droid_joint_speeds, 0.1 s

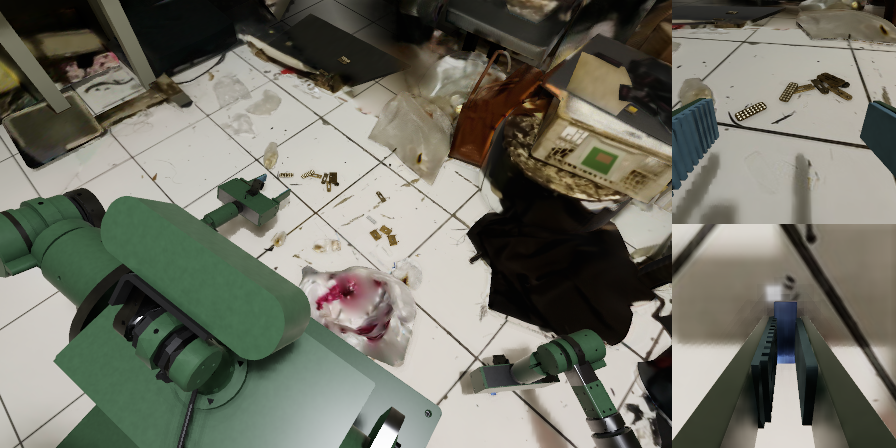R joints 142 -43 -150 -107 67 98 12, 337 -365 17, -1 -1 -100, 64 -77 0, 11. L joints -63 -89 102 -128 20 36 -15, 464 395 92, 92 -1 -39, -1 -100 -2, 86. Camera 8 -137 974, 43 30 -85, 57 -82 0

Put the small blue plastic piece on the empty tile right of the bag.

[0.00, -0.03, -0.02, 0.03, 0.04, 0.05, -0.02, 0.88, 0.00, 0.00, 0.00, 0.00, 0.00, 0.00, 0.00, 0.00]
